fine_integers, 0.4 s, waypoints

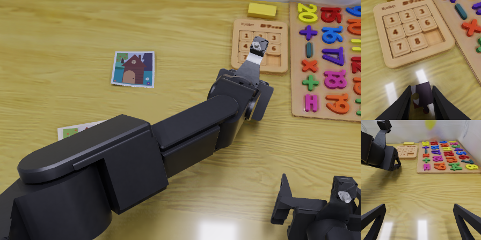R 387 -223 78, 93 1 -36, 0 -100 -3, 100. L 603 -120 13, 63 -24 -74, -36 -93 0, 31. Camera 108 -27 760, 49 4 -87, 8 -100 0
38685,-22270,7846,-25701,194,-17609,9961,60321,-12045,1325,27647,-5158,10718,3051

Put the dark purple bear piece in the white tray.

38686,-22271,7847,-25703,185,-17614,9974,60479,-12002,1547,27769,-5113,10480,2102
